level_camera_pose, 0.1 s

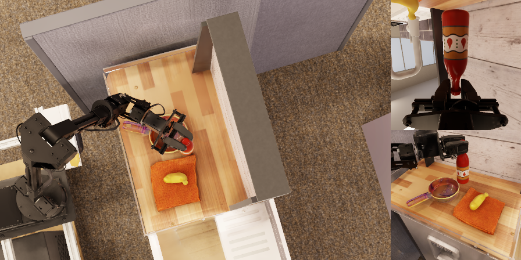R -23 1345 173, 86 1 -51, 51 1 86, 16. Camera 1488, 0 99 15, 100 0 0
R494836293586501449551501586016

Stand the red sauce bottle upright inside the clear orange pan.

R491835297587501450550500587000
